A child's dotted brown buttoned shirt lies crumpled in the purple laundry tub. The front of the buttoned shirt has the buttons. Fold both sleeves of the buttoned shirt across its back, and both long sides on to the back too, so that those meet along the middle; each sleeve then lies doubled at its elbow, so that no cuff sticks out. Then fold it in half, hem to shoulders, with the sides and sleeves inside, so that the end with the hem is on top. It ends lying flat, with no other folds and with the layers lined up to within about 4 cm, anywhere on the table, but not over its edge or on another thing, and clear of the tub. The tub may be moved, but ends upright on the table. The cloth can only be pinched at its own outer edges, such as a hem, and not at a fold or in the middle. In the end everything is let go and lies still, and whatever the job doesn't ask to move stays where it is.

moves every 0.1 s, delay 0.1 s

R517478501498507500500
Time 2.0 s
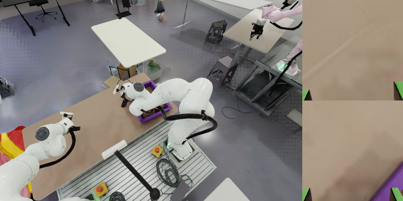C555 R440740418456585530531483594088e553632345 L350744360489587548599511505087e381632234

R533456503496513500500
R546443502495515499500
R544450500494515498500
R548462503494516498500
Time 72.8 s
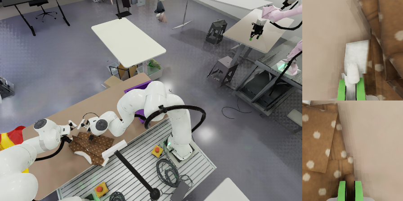C555 R380765357450584520528494596012e504646354 L339767343497600505588505452012e375633249

R502500506
R502500506
R502500506
R502499507
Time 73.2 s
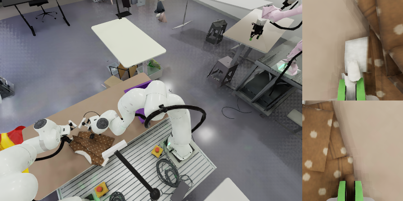C555 R381765359450584520528494596012e504646355 L339767343497600505588505452012e375633249

R502500507
R503500507
R502500506
R502499507
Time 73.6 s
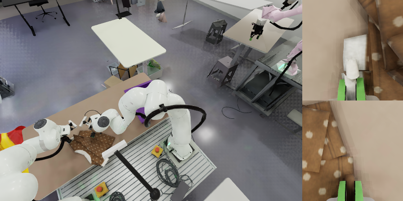C555 R382765362450584520528494596012e505645356 L339767343497600505588505452012e375633249

R502500507
R502500507
R502500506
R502500506
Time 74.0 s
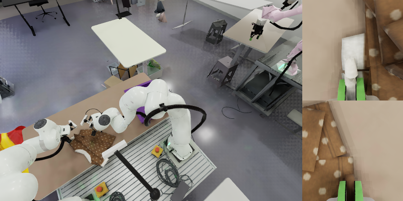C555 R383764365450584520528494596012e505645357 L339767343497600505588505452012e375633249

R503500506
R502499507
R502499507
R502500507
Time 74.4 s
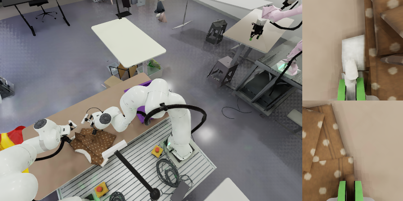C555 R384764367450584520528494596012e506645357 L339767343497600505588505452012e375633249

R502500506
R502500507
R502499506
R501500503
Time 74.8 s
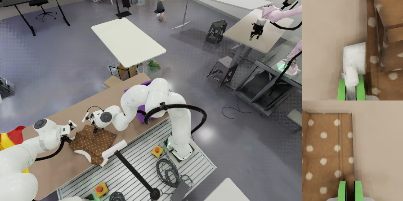C555 R384764370450584520528494596012e507644358 L339767343497600505588505452012e375633249

hold
hold
hold
hold
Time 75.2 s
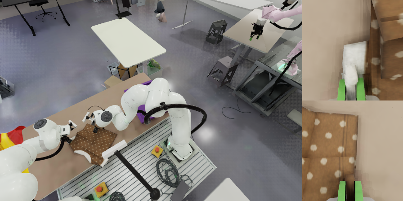C555 R385764370450584520528494596012e507644358 L339767343497600505588505452012e375633249

hold
hold
hold
hold
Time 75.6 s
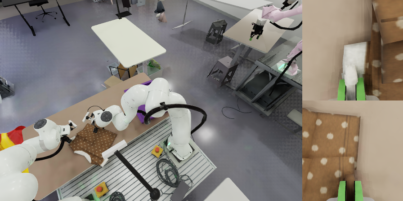C555 R385764370450584520528494596011e507644358 L339767343497600505588505452012e375633249

hold
hold
R498500513500498500490 L500499507500497500490
R495501525500495500490 L500499513500494500490
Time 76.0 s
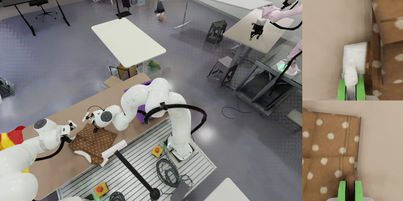C555 R385764371450584520527493596011e507644359 L339767343497600505588505453012e375633249

R493501531499494501490 L500500517500493500490
R494502527499494500490 L500500517499493500490
R493500524500494500490 L500499516500493500490
R492499527500495500490 L500499517500493500490
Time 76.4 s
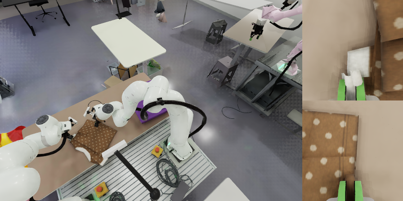C555 R382764383448584516519493598011e506647367 L338767350497600505592505462012e374635254

R492501527499495500490 L499500515500493500490
R492501526499494500490 L499500516499493500490
R492500526500494500490 L500499516499493500490
R491500526500495500490 L500499516500494501490
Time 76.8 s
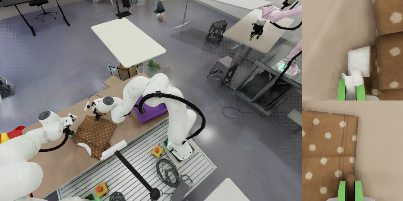C555 R379765396447584512511493599011e506650377 L338766356497600504596504472012e373636259

R491501525499495500490 L499500516500494501490
R490500527499494500490 L499500516500493500490
R494499515499496500490 L500500510500496500490
R498499502 L501499503
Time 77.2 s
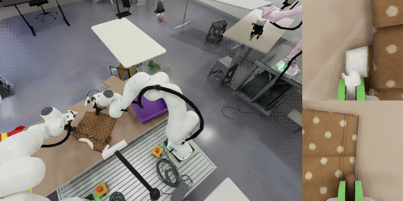C555 R376765407446584508504494600011e507655387 L338766363496600504598505481012e372638264

R500499493 L501499498
R501498499
R501498502
hold
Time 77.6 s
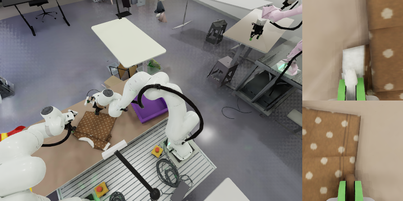C555 R376765407446584507503494600011e507656388 L338766363496600504598505481012e372638264

hold
hold
hold
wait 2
R501499500500500500524
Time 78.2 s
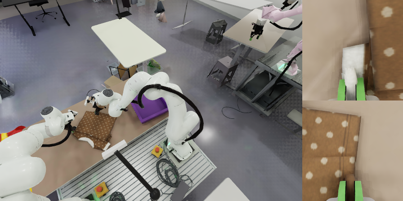C555 R376765406446584507503494600011e507655388 L338766363496600504598505481012e372638264

R501499500500500500524
R502498500500500500523
R502498500500500500514
R508482494500502499505
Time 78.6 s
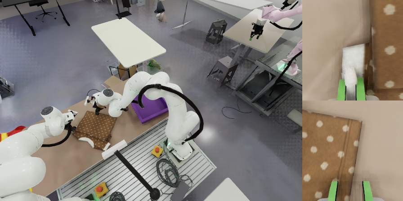C555 R376764406446584507503494600033e508654387 L338766363496600504598505481012e372638264

R515467488500503499500
R519467475496516494500
R519482468492529490500
R514488459492532489500
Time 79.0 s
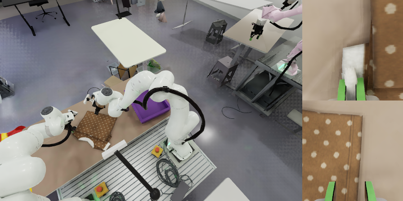C555 R383754400453587512521498598036e514646378 L338766363496600504598505481012e372638264

R515487460492532489500
R518488463492531489500
R516488460492531489500
R517491458492532489500
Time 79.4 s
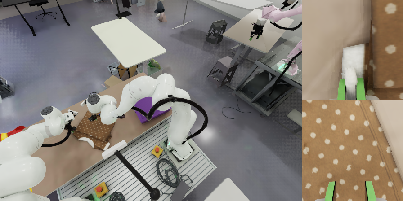C555 R390749382476595517565503576036e515641364 L338766363496600504598505481012e372638264

R517492458492532489500
R518496458492532492500
R518498456494533494500
R520503455495533495500
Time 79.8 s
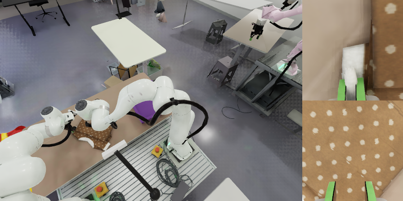C555 R398746363497599512594498535036e514640359 L338766363496600504598505481012e372638264

R521503454495533496500
R521505455495533496500
R522507455495533495500
R519508456495534495500
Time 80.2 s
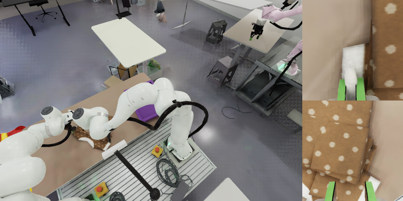C555 R407748344509600503598492484036e515640355 L338766363496600504598505481012e372638264

R518508461495534496500
R513519474497520498500
R507530483499507500500
R501523493
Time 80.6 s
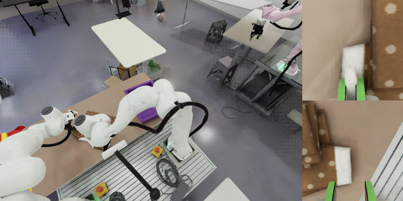C555 R415754330513599494585485449036e515639352 L338766363496600504598505481012e372638264

R497507499
R498495501
R500498500
R500502499
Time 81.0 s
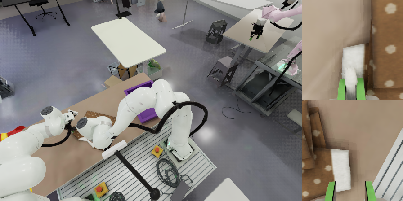C555 R415758329513599494584486448036e513640352 L338766363496600504598505481012e372638264

R498502500
hold
hold
hold
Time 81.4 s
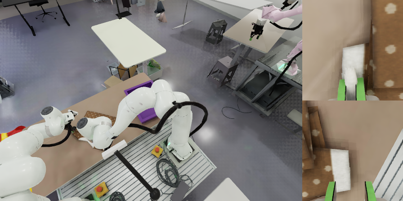C555 R414758329513599494584486448036e513640352 L338766363496600504598505481012e372638264

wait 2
R500503499
R499505499
R498507498
R498505500
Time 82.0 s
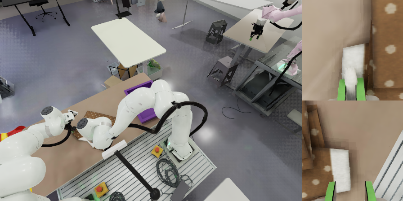C555 R414760328513599493584485448036e512641353 L338766363496600504598505481012e372638264

R498504500
R498505500
R498507499
R499508500
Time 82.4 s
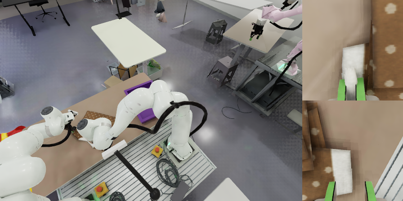C555 R414762328513599493584485448036e511641353 L338766363496600504598505481012e372638264

R499507500
R500505500
R500506500
R500506501
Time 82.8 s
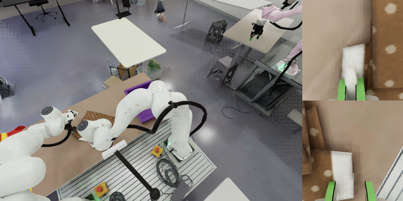C555 R413764328513599493584485448036e509642353 L338766363496600504598505481012e372638264

R500506501
R500507501
R500508501
R500500500
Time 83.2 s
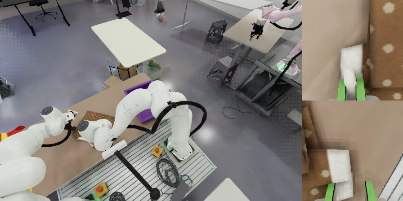C555 R413766328513599493584486448036e509643353 L338766363496600504598505481012e372638264

R500500500
hold
hold
R500500500
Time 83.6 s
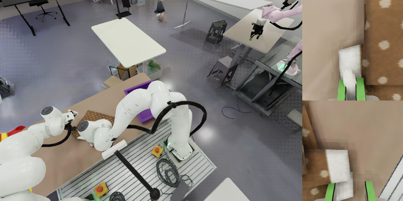C555 R413766328513599493584486448036e508643353 L338766363496600504598505481012e372638264

R500499500
R500499501500500500465
R500500501500500500465
R500500500500500500469
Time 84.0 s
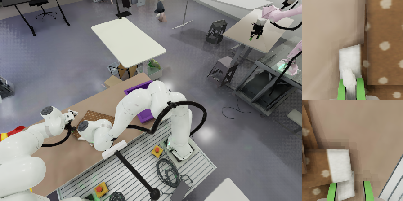C555 R413766328513599494584486448027e508643353 L338766363496600504598505481012e372638264

R501500500500500500478
R500499500500500500487
R500499500500500500489
R500499500500500500489
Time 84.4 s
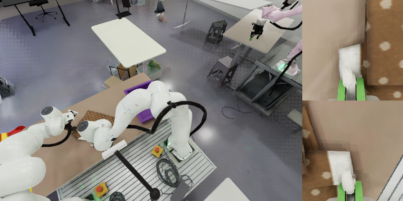C555 R413766328513599494584486448012e508643353 L338766363496600504598505481012e372638264

R501500500500500500489
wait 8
R500494501501499502490 L499494500499500499490
R500488503501498504490 L498488501498501498490
R503480506503497506490 L495479502498502496490
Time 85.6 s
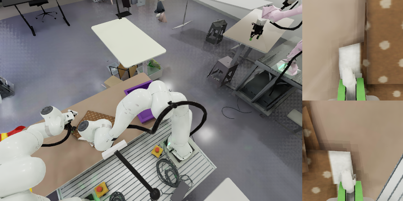C555 R413764328511599494585488449011e510642353 L338765363496600503598504481012e372638263

R504476508503496507490 L492475502498503495490
R505471513504494507490 L489469501498502493490
R505468518503492506490 L488466502497500492490
R506463525503490506490 L484461503497499491490
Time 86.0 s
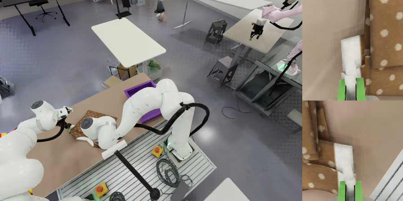C555 R414753332501600500589499455011e522636350 L335753363504600500598496479012e372637261

R508459528502489505490 L481459504497498491490
R511460534502488503490 L477460504498496491490
R511463536501487501490 L476463504498494492490
R509467541499486499490 L475467503499492492490
